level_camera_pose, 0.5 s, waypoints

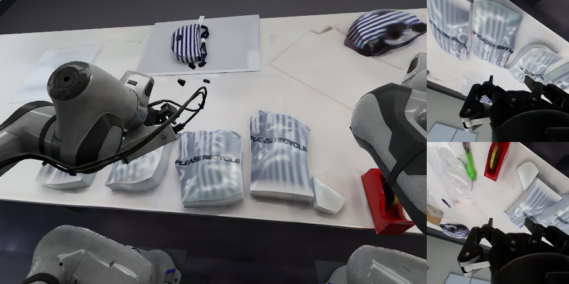R 337 534 353, 2 93 37, -94 15 -31, 88. L -226 530 391, 6 92 38, -93 18 -30, 88. Camera 838, -11 84 53, 99 13 0
R584633338502593537406515469088 L444633348506592538407518470088

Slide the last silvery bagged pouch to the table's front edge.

R592618331503588548400501505089 L420616347506586551400501510087
